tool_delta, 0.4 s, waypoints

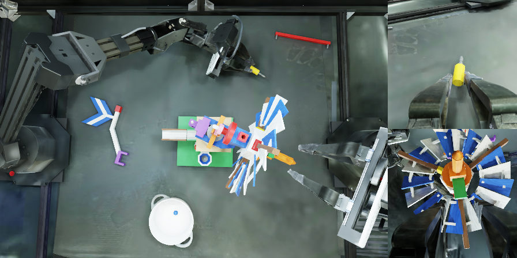R 156 369 -16, -67 67 32, -43 -1 -90, 32. L 147 658 240, 89 27 -38, -39 -1 -92, 14. Camera 694, -2 100 9, 100 2 0

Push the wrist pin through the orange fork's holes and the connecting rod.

R500500500500500500501 L597610396494502481486
